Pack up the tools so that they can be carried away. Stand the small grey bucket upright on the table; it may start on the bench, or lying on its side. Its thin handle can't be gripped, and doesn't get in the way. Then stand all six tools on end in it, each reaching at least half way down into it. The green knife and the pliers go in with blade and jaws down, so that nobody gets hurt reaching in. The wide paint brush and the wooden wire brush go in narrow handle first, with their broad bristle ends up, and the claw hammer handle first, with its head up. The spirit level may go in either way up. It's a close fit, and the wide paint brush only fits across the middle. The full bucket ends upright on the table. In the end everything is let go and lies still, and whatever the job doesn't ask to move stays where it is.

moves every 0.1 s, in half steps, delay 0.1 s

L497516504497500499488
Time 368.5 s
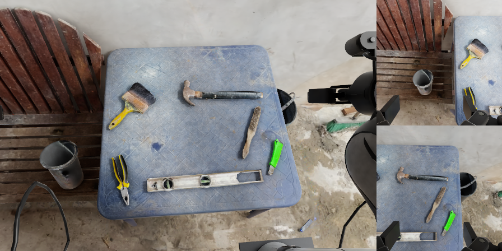C565 R580621326497587549600499508089e576576174 L399623312496588547600500509088e429576164

L498532508496500500488
L493558515491500500477
L488580525488502500487
L487588530487502500488
L483594532485502501485
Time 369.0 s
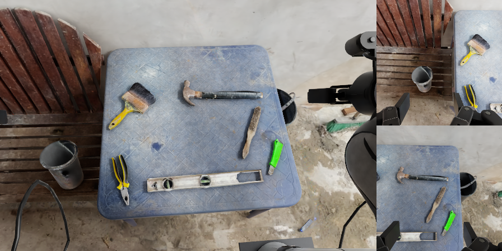C565 R580621326497587549600499508089e576576174 L399631312496590543600500509064e429573167

L482596533485502501487
L480598534485502501490
L481576528488502502500
L482576530488502502500
L482578530488504502500
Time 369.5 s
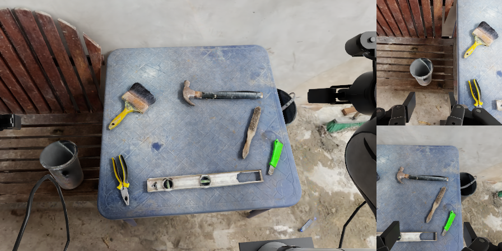C565 R580621326497587549600499508089e576576174 L398648316497594535600500508050e426562179

L483586532485504501500
L486572528488504502500
L485576531488504502500
L485578535488504502500
L484586538487504500500
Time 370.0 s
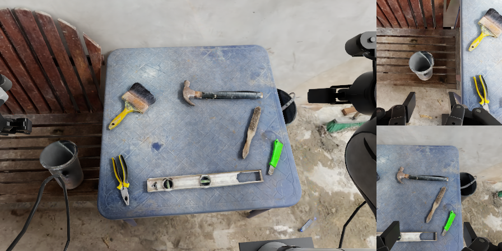C565 R580621326497587549600499508089e576576174 L396662319497596528600501508050e424554194

L487570534488504500500
L486574537487504500500
L485578540487504500500
L485588543487504500500
L486574537489504501500
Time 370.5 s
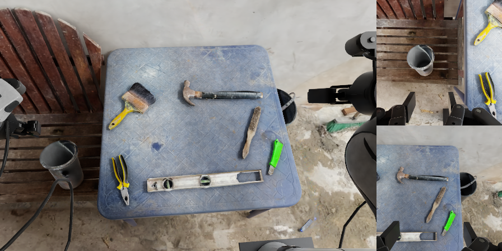C565 R580621326497587549600499508089e576576174 L394676322497598520600502507050e420549213

L487578539487504500500
L485582540487504500500
L485590543487502500500
L487574539489502501500
L490580540488502500500
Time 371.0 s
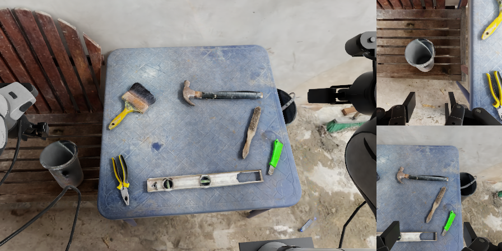C565 R580621326497587549600499508089e576576174 L392690326497599512600503506050e417548233

L490584540488502500500
L489592542488502500500
L492578539490502499500
L490582540490502499500
L491586542488502500500
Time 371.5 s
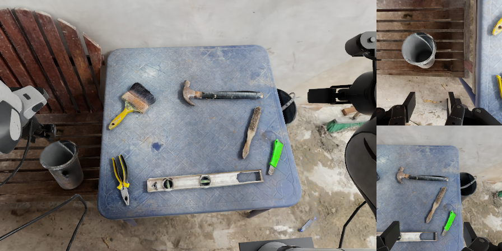C565 R580621326497587549600499508089e576576174 L391704329497600504600503505050e415553252

L490594544488502500500
L494578540490502499500
L495582541490502499500
L495586541490502499500
L496594543488502500500
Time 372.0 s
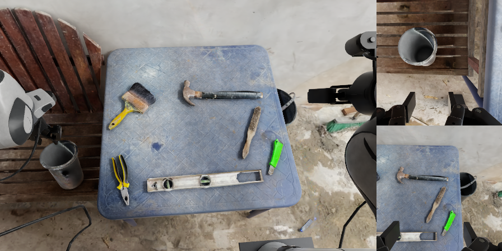C565 R580621326497587549600499508089e576576174 L389718333496600496600504504050e413561268

L498578538490502499500
L498584538490502499500
L498586538487502498500
L496594539486500496500
L499576535489500497500
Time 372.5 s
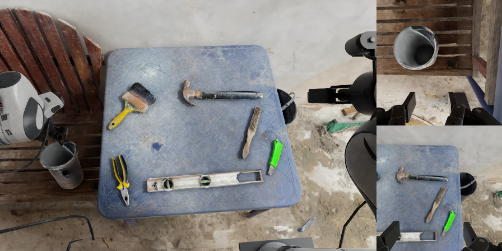C565 R580621326497587549600499508089e576576174 L387733337496599489600505502050e412572282

L499582535487500498500
L499586535486500496500
L497592536485500497500
L498576533487500498500
L499582535487500498500
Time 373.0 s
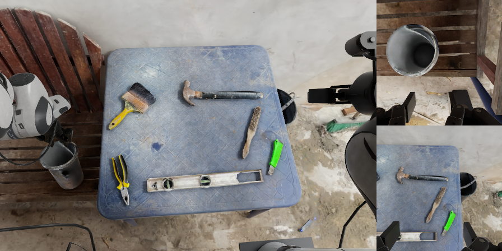C565 R580621326497587549600499508089e576576174 L385747341495598482600505501050e410585292

L497586536486498496500
L498594538485498497500
L499576535489498497500
L499582535489498497500
L499580532487498498500
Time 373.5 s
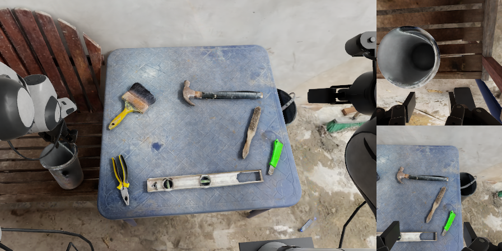C565 R580621326497587549600499508089e576576174 L384761345495596474600505499050e409600300

L499576532487498498500
L499570532489496497500
L500556530492496498500
L501546527494496497500
L502538524494496497500
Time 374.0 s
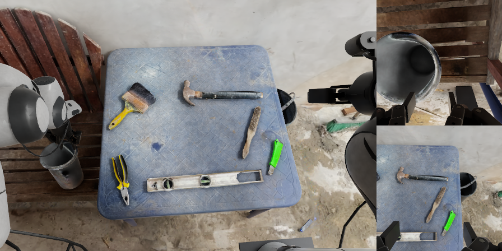C565 R580621326497587549600499508089e576576174 L383773348495595468600505498050e409613304

L503530521495496496500
L503526519495496496500
L504524516496496497500
L506522515496496497500
L506522515496496497500
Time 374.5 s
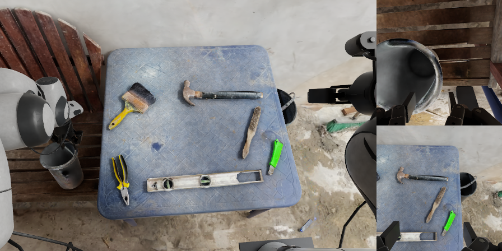C565 R580621326497587549600499508089e576576174 L382778349495594466600505498050e408620305

L507518512496496497500
L507514512496496497500
L508508510
L508504510
L507500508
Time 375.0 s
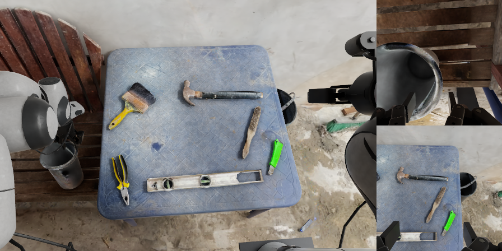C565 R580621326497587549600499508089e576576174 L382781350495593464600505497050e408624305

L507498508
L507498505
L507498505
L505500504
L504502503
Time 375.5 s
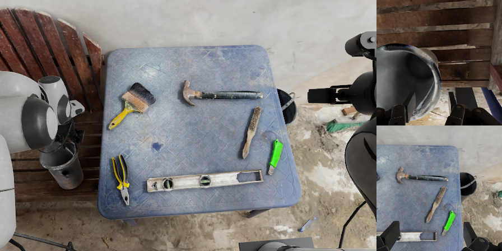C565 R580621326497587549600499508089e576576174 L382781351496593464600504498050e408625305

hold
hold
hold
hold
hold
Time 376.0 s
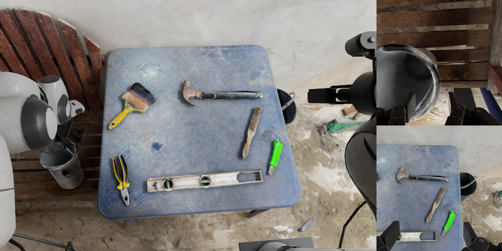C565 R580621326497587549600499508089e576576174 L383781351497593464600503499050e408626305

hold
L500506496
L499514494
L499532485502500499500
L498548480
L497544486
L497548490506502499500
L497544495507502501500
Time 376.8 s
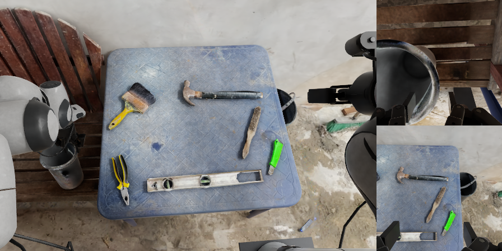C565 R580621326497587549600499508089e576576174 L383786348497593462600503500050e407629305

L496540497507502501500
L497536499506502499500
L496528502
L496524502
L496524502
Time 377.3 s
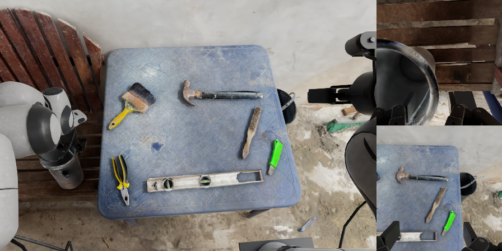C565 R580621326497587549600499508089e576576174 L383792345497593463600503500050e407633305

L496524502
L498524501
L497522504
L498516505
L498510508
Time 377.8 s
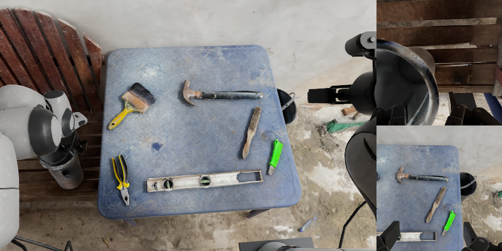C565 R580621326497587549600499508089e576576174 L383795344497593463600503500050e406635305

L498506508
L498506508
L497506506
L497504504
L498504501
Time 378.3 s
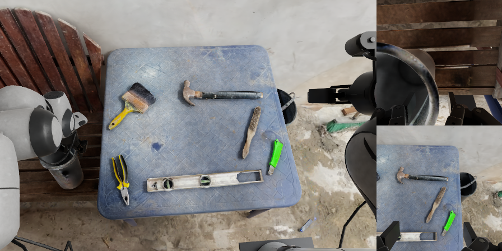C565 R580621326497587549600499508089e576576174 L383796345497593465600503500050e406636305

hold
hold
hold
hold
hold
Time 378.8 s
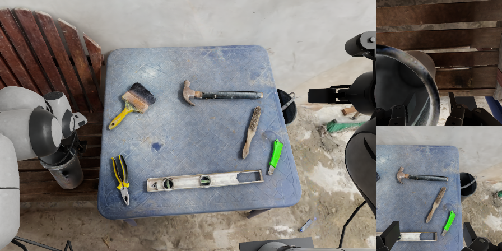C565 R580621326497587549600499508089e576576174 L382797345497594466600503499050e406636305

L502498499500500500460
L502498499500500500460
L502498499500500500460
L499498498498500501464
L499498498498500501474
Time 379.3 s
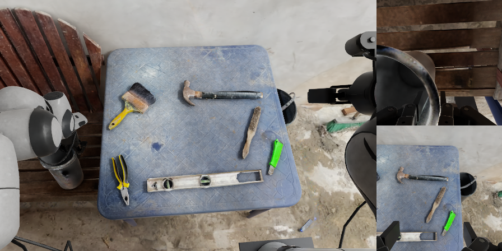C565 R580621326497587549600499508089e576576174 L383797345497594466600502499022e406636305

L499498498498500501483
L499498498498500501491
L499498498498500501492
L499498498498500501492
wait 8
L501482497
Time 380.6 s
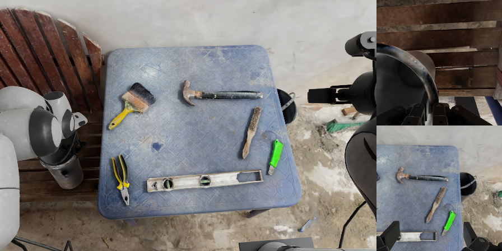C565 R580621326497587549600499508089e576576174 L383797345497594465600503499009e406636305

L502466499
L505422497
L507382496
L509344495
L510316492
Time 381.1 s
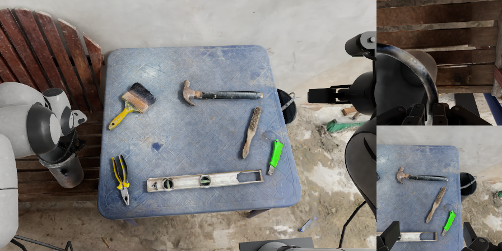C565 R580621326497587549600499508089e576576174 L383790346497594465600503499009e407630305

L507350487
L506346481
L507346476
L507334476
L507320480
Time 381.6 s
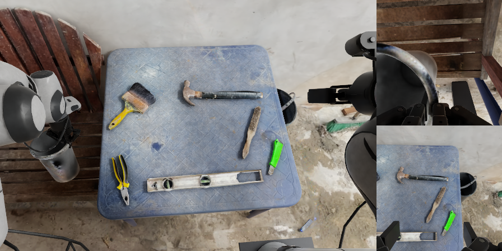C565 R580621326497587549600499508089e576576174 L385766348498593465600502500009e409609303

L504358482
L502354483
L501352481
L501338481
L501324486
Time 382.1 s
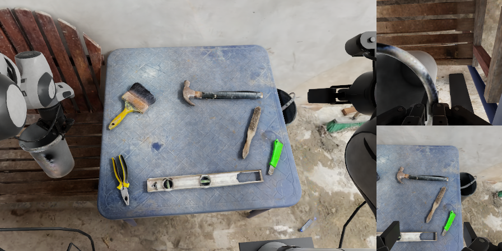C565 R580621326497587549600499508089e576576174 L387741347499593464600501500009e411589295

L500314487505504504492
L497360486505504504492
L496362484505502504492
L499362482503504505492
L501350486503504505492
